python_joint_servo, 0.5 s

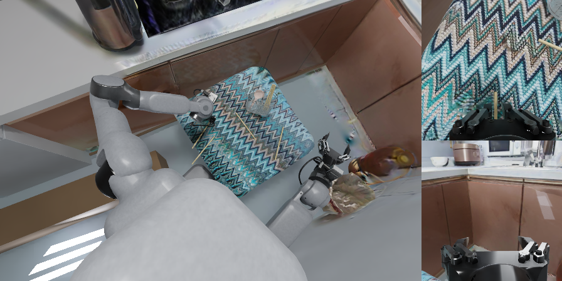R joints -56 82 29 97 5 -27 -7, 657 -198 274, 95 14 -27, 15 -99 0, 88. L joints 31 -31 35 -100 -118 27 -56, 391 311 40, 20 5 -98, 22 -97 0, 16. Camera 100 9 1148, 19 19 -96, 71 -71 0
right.servo_j([-0.984, 1.438, 0.509, 1.693, 0.087, -0.464, -0.130])
right.gripper.move(0.088)
left.servo_j([0.547, -0.538, 0.615, -1.742, -2.052, 0.465, -0.973])
left.gripper.move(0.016)

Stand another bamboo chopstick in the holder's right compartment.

left.servo_j([0.535, -0.564, 0.663, -1.689, -2.023, 0.441, -0.928])
left.gripper.move(0.017)
